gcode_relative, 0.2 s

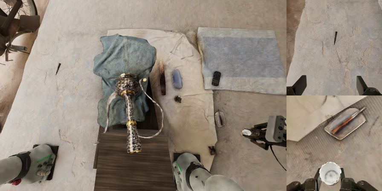R 220 -795 93, -4 14 -99, 87 -49 -10, 34. L 353 525 390, 47 0 -88, 1 -100 1, 88. Camera 298 -197 685, 20 3 -98, 5 -100 -2

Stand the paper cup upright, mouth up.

T1 G91 G1 X7.9 Y-8.4 Z-1.4 A6.2 B-4.5 C1.2 S0.0
